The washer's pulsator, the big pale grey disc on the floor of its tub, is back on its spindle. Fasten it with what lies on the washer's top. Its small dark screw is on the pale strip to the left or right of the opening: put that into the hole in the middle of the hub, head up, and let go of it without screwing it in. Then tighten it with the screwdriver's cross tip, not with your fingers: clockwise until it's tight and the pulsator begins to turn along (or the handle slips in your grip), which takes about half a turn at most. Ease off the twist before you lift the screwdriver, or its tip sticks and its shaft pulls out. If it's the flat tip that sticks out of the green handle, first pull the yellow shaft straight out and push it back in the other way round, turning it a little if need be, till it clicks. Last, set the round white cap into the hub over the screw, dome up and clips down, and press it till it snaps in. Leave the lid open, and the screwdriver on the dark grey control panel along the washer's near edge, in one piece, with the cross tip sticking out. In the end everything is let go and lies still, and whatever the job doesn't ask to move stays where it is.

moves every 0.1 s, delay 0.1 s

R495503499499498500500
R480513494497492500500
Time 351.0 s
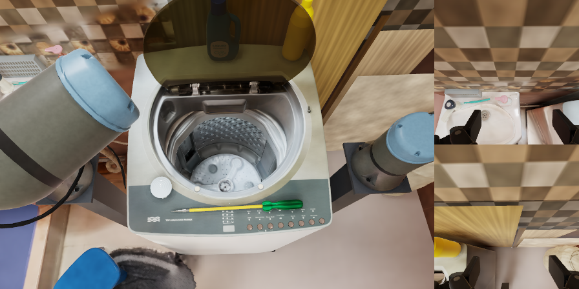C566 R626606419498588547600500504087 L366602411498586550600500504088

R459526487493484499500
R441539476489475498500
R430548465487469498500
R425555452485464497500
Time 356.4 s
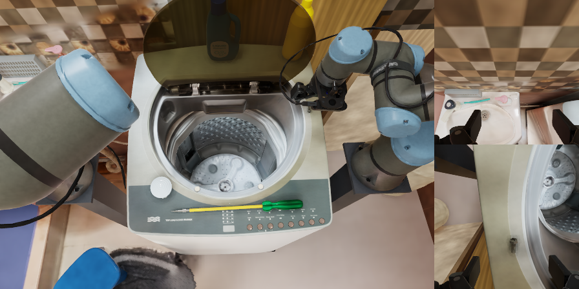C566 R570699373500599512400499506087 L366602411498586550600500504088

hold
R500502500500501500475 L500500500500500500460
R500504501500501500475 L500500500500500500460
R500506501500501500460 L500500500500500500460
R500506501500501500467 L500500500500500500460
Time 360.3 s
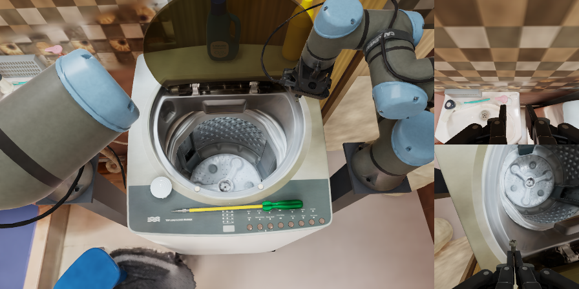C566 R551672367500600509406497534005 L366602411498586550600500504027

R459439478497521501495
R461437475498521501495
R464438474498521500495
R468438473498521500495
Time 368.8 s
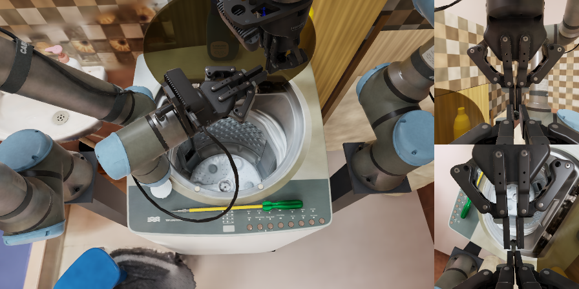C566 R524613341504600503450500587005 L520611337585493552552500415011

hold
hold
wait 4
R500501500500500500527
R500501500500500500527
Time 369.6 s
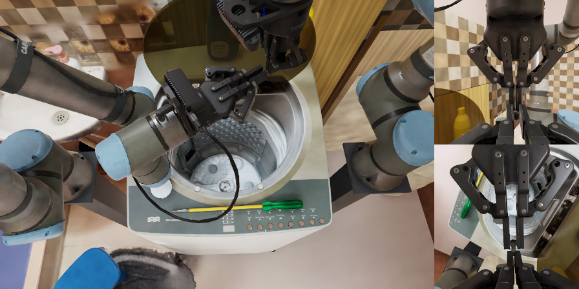C566 R524613341504600503450500587005 L520611337585493552552500415011

R500500500500500500527
R500500500500500500515
hold
hold
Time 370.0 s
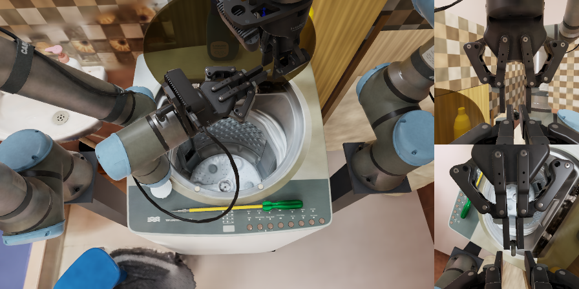C566 R524613341504600503450500587032 L520611337585493552552500414011

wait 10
R501501500498501501500
R503504502493502503500
R507507504486504508500
R509508507481505514500
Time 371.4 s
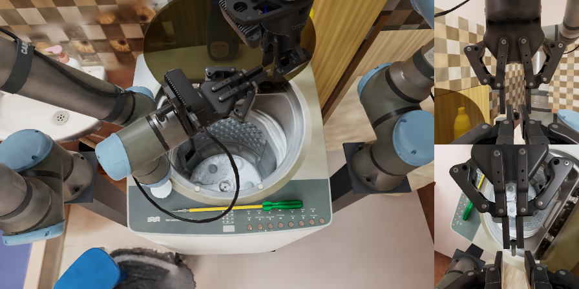C566 R525615341500600495452505588032 L520611337585493552552500415011

R511505509478506520500
R511500511478505525500
R513494512479504530500
R515488512483503533500
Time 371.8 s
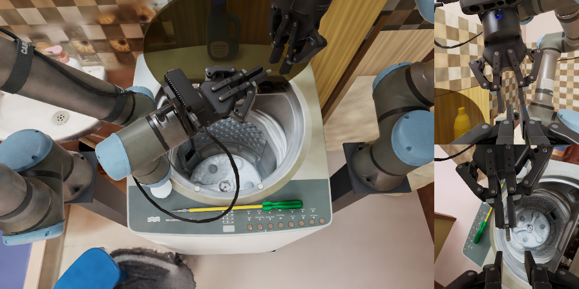C566 R529615345470590468454516588032 L520611337585493552552500415011

R519484511488502535500
R521482509493501533500
R521483507497500529500
R518485504500500523500
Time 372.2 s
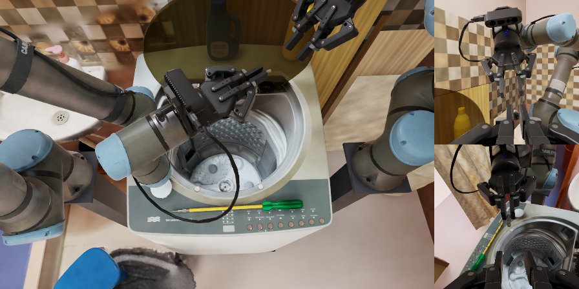C566 R536610349437566459451507587032 L520611337585493552552500415011

R512490502501500515500
R506496501500500507500
hold
hold
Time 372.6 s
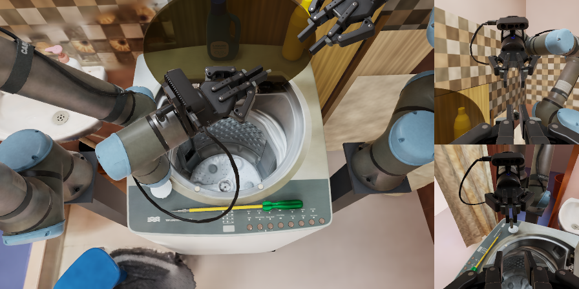C566 R539607349429557459450500587032 L520611337585493552552500415011

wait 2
L501501500499500500490
L504505501497500500490
L509512503494500501490
L514520505491500502490
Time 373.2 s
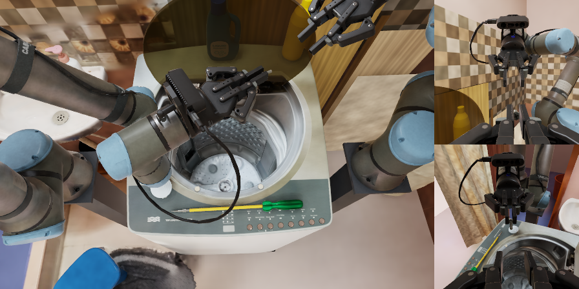C566 R539607349429557459450500587032 L521613338585495552552498415011

L518527507488500503490
L521534508485500504490
L523540509483499505490
L524547510480497505490
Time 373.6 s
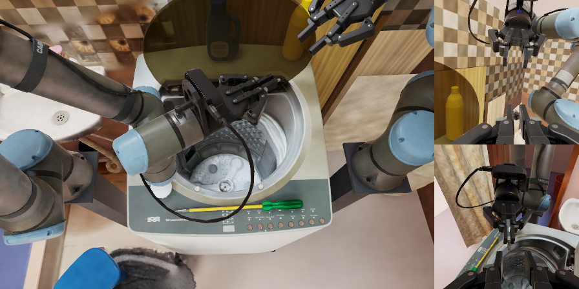C566 R539607349429557459450500587032 L529625340585508552552485416011

L525553511478496505490
L524559512476494506490
L523564511475493507490
L520568511474490507490
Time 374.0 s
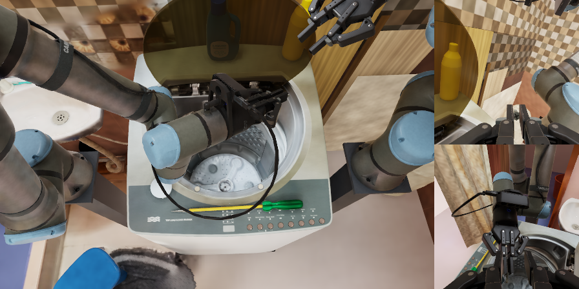C566 R539607349429557459450500587032 L537646344580530552560466427011

L517572511474488507490
L513576510473486508490
L509579509473484509490
L504580508473482509490
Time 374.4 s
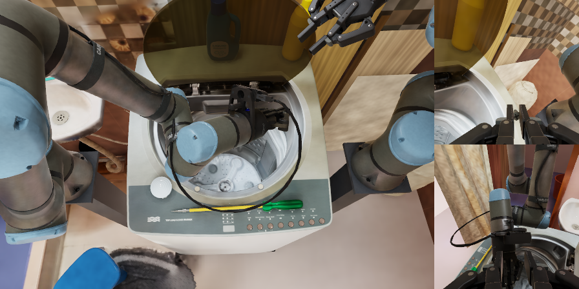C566 R539607349429557459450500587032 L543674348567555550574451454011

L499580507475480509490
L494580505476478509490
L489579503478476510490
L484577502479475511490
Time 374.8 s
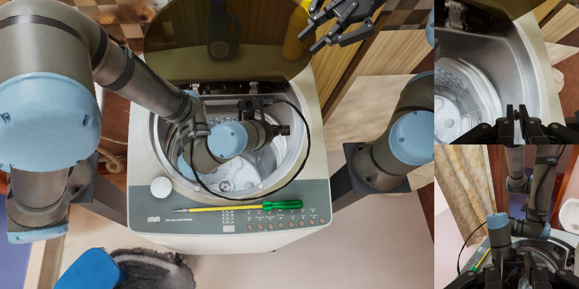C566 R539607349429557459450500587032 L541703350546577545587452492011

L480573501481475511490
L477569499483474511490
L474565497486474511490
L472561496488474512490
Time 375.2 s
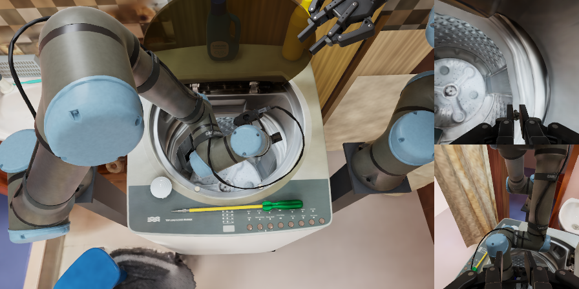C566 R539607349429557459450500587032 L534726350524589538590465526011

L471556496490475512490
L471550495492476511490
L470544495493477511490
L471538495495479510490
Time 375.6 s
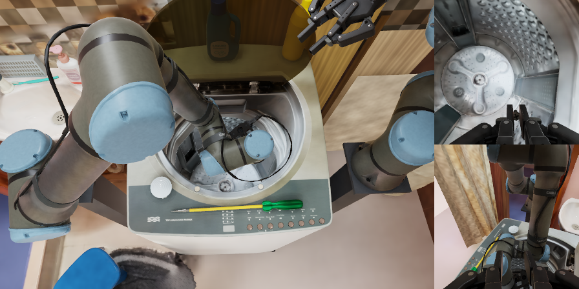C566 R539607349429557459450500587032 L522748347497596529579485560011

L474533495496481510490
L476528494498484508490
L479523495498486508490
L483518496499489506490
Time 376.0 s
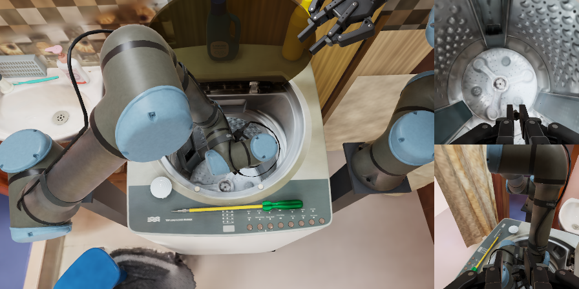C566 R539607349429557459450500587032 L513759345480595523565496576011

L488512498499492505490
L492507499500495502490
L496503500
hold
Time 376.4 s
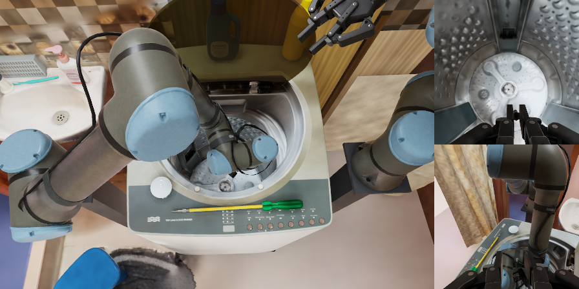C566 R539607349429557459450500587032 L510762344475595520559498581011

hold
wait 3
L502506501
L506523504499499500490
L510547509499498499490
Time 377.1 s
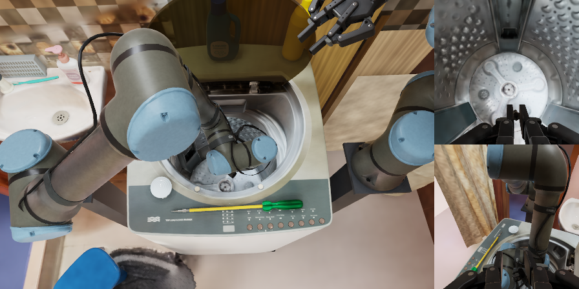C566 R539607349429557459450500587032 L510765345474595520559499581011

L512572512498496498490
L508591513498496497490
L502604512497495497490
L493611510497495497490
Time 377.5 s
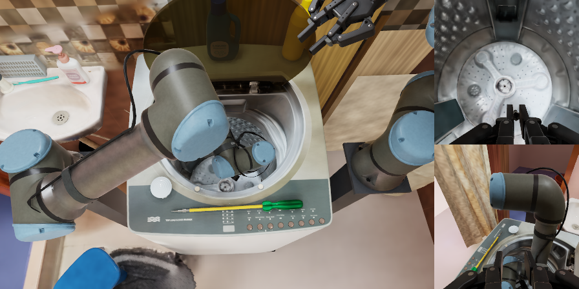C566 R539607349429557459450500587032 L513796349477596516554499584011

L485611506497495497490
L478604501498495497490
L474590497498496497490
L476570496499496498490
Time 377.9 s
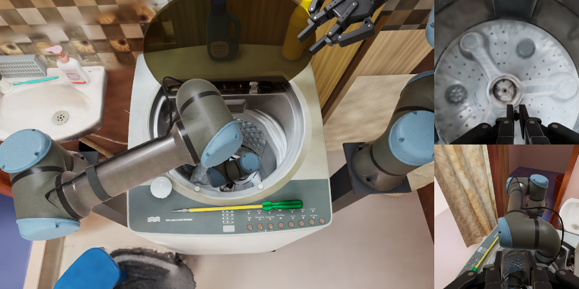C566 R539607349429557459450500587032 L506834350479597512549500587011

L483543497
L493518499
L500504500
hold
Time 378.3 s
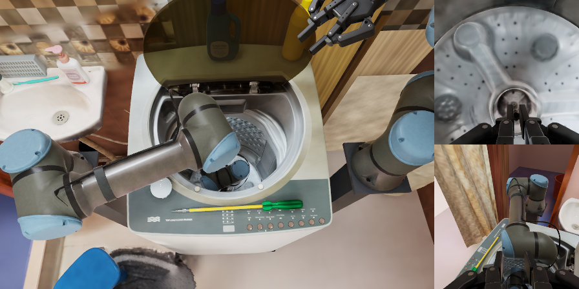C566 R539607349429557459450500587032 L502845349480597511547500588011

hold
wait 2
L500502500
L499505500
L499506500
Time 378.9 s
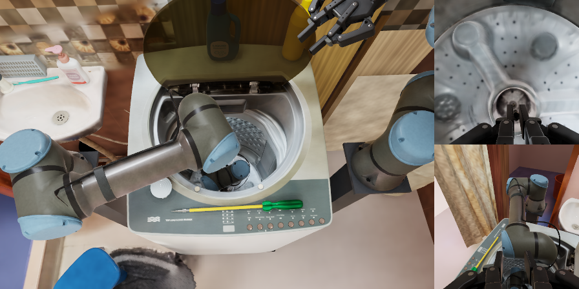C566 R539607349429557459450500587032 L502846349480597511547500588011

L500506501
L500505501
L500505501
L500504500
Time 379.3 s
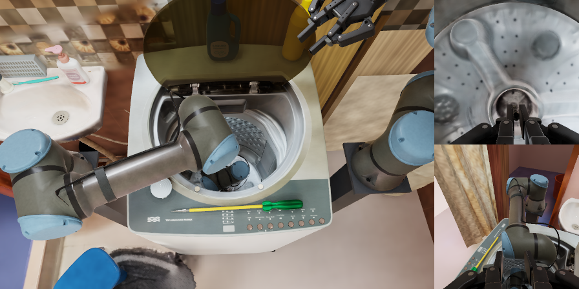C566 R539607349429557459450500587032 L502848349480597511547500588011

L500503501
L499503500
L499503500
L500503501
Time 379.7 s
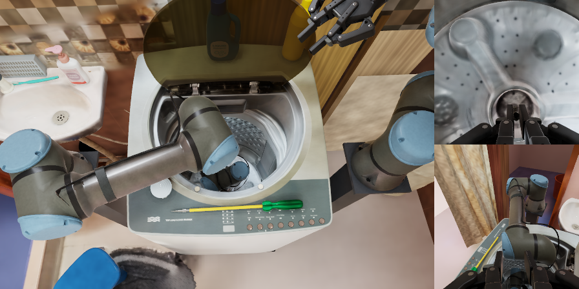C566 R539607349429557459450500587032 L501849349480597511547500588011

L501503501
L500503501
L500503500
L500502500
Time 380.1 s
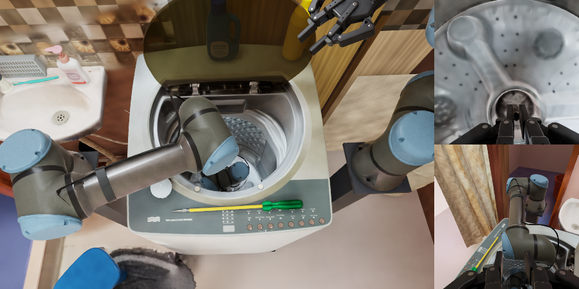C566 R539607349429557459450500587032 L501850349480597511547500588011

L500502501
L499502500
L500503501
L501502501
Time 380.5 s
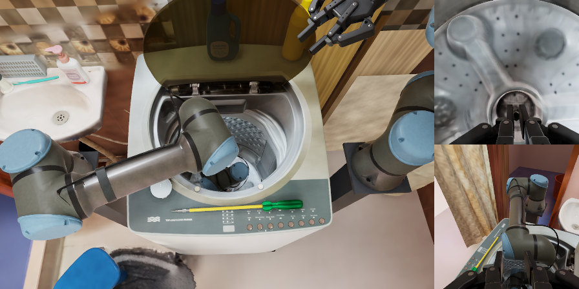C566 R539607349429557459450500587032 L501851349480597511547500588011

L501502501
hold
hold
hold
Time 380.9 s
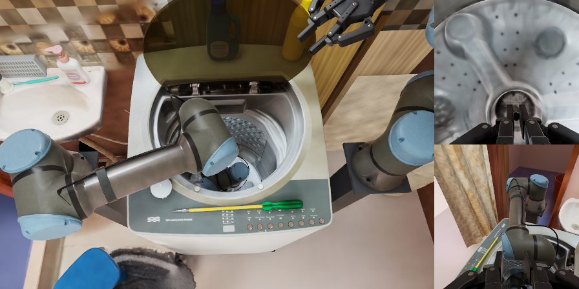C566 R539607349429557459450500587032 L501852349480597511547500588011

hold
L499501500
hold
L499502501
hold
L500502501
hold
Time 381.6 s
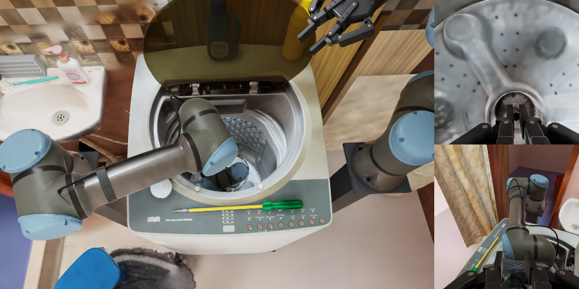C566 R539607349429557459450500587032 L501852350480597511547500588011

hold
L500501499
hold
L500502500
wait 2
L500501500
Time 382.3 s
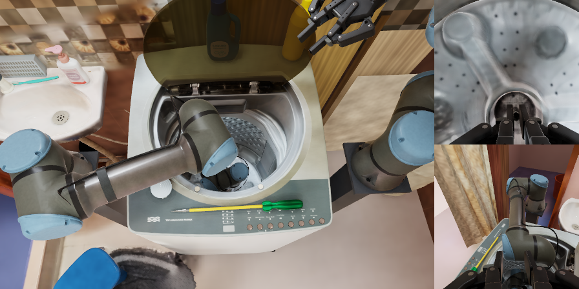C566 R539607349429557459450500587032 L501853350480597511547500588011

hold
L500502500
hold
hold
L500501500
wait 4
L500501500
L500502500
L500503500
L500503500
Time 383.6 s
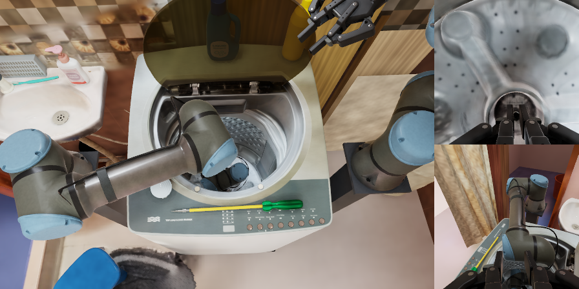C566 R539607349429557459450500587032 L501854350480597511547500588011

L500503500
L500503500
L500502500
hold
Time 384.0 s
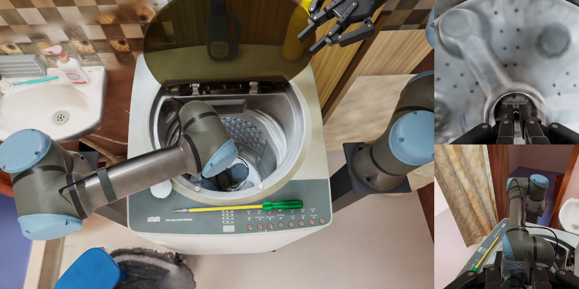C566 R539607349429557459450500587032 L501855349480597511547500588011

L500500500500500500514
L500500500500500500515
L500500500500500500514
L500500500500500500506
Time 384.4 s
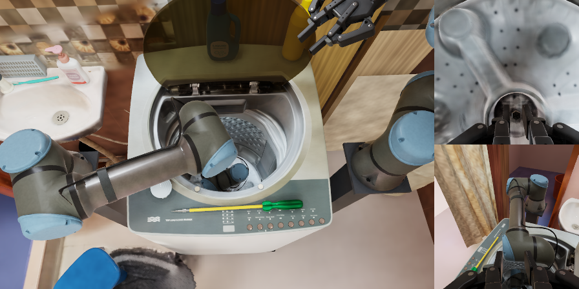C566 R539607349429557459450500587032 L501855349480597511547500588025

hold
hold
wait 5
L500494500500500500523
L500488500500500500523
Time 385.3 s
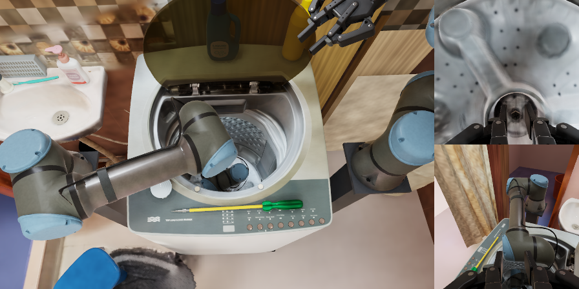C566 R539607349429557459450500587032 L501855349480597511547500588025

L501483500500500500523
L501482500500500500510
L501486500
L502491500
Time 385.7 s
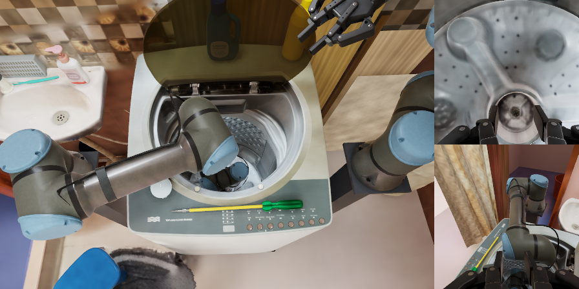C566 R539607349429557459450500587032 L501849349479597511547500588048

L503497501
L502498500
L502498501
L502498500
L502498501
L502499500
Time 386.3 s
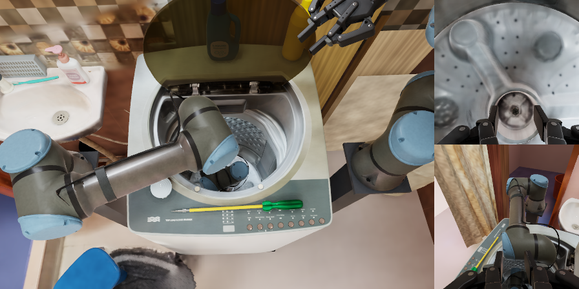C566 R539607349429557459450500587032 L501849349480597511547500588048

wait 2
L503494501
L510478503500501500500
L518455504500502501500
L524432504501503502500
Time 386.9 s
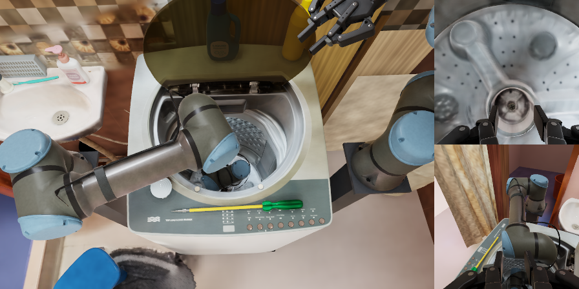C566 R539607349429557459450500587032 L504841350480597511548500588048

L526414502502504503500
L523400500503505503500
L518393496502505503500
L509392492502505502500
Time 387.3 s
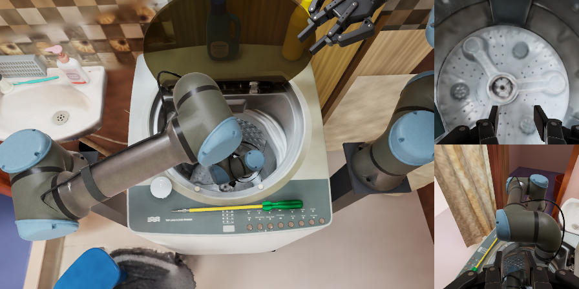C566 R539607349429557459450500587032 L513807351477596515553500585048

L501397489502505502500
L494406487503505502500
L490421488502504503500
L489440489502503502500
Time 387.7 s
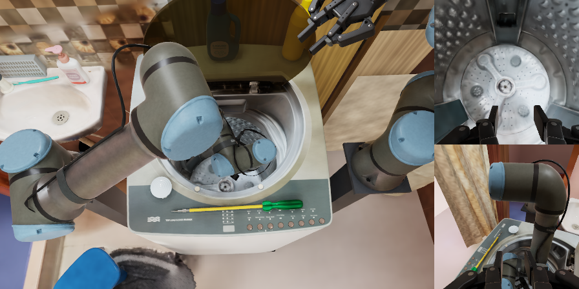C566 R539607349429557459450500587032 L512775347475595518557499582048

L491464493
L496484496
L498497499
hold
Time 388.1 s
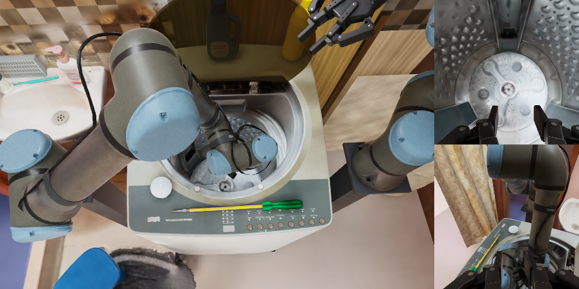C566 R539607349429557459450500587032 L510762344475595520559499581048

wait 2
L501497500
L505488499500502499500
L510474498501503497500
L514458496501504495500
L516445494502504494500
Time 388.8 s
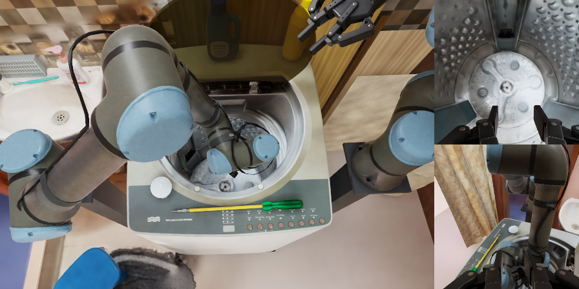C566 R539607349429557459450500587032 L512756344477595521561497579048

L518432492502506493500
L517422489503507491500
L514413486503508490500
L509407483503508489500
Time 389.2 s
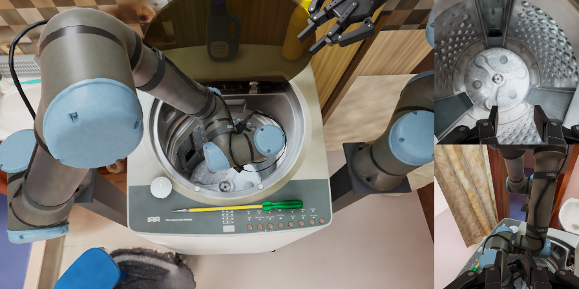C566 R539607349429557459450500587032 L519727340490596526566486574048

L504402480504509488500
L496399477504510487500
L488398474504510487500
L480399472504510487500
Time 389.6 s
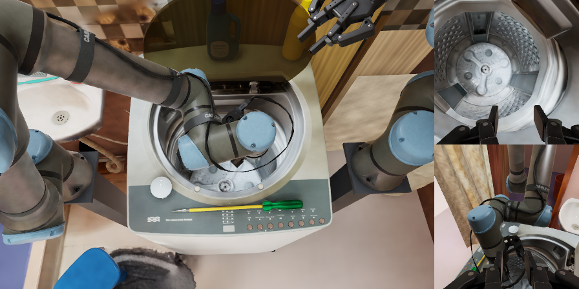C566 R539607349429557459450500587032 L519690332509595531571472564048

L473403471504510487500
L466408471504510486500
L460415472504510486500
L455422472504510487500
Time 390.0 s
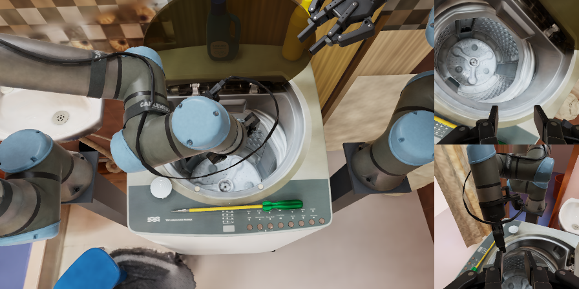C566 R539607349429557459450500587032 L507655322530589534572456553048

L452431474504510487500
L450439476504509488500
L450449478504508488500
L452457481504507489500
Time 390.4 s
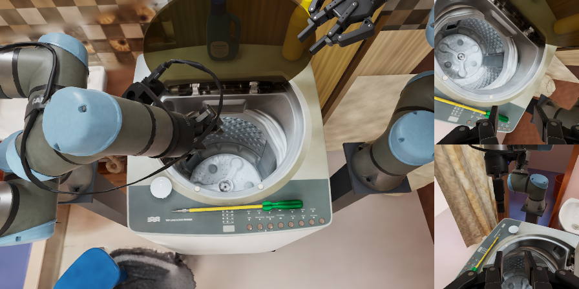C566 R539607349429557459450500587032 L490631312548581534569442542048

L455465484503507490500
L459472487503506492500
L465478489502505493500
L472484492502504494500
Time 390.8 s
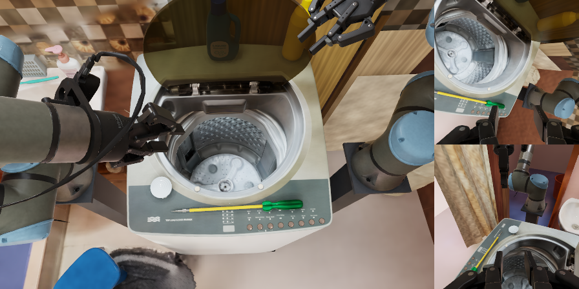C566 R539607349429557459450500587032 L474620307559574533565432535048

L479489495501503496500
L487495497501502498500
L495499498
hold
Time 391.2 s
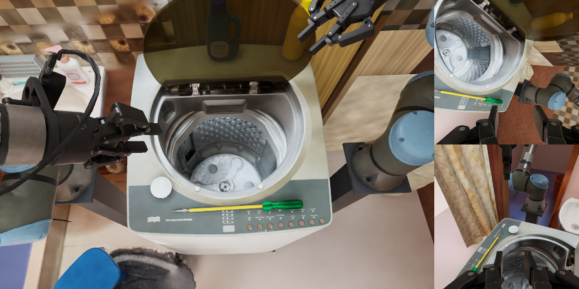C566 R539607349429557459450500587032 L469617305563571532563429532048

hold
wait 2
R499501499501499499500
R495504499503497499500
R490509499506494499500
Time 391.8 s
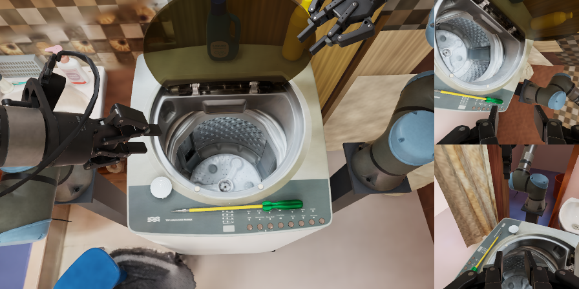C566 R539608349430558459449499586032 L469617305563571532563429532048

R484514498509490499500
R479519496512485499500
R474524493515481498500
R471529491517478498500
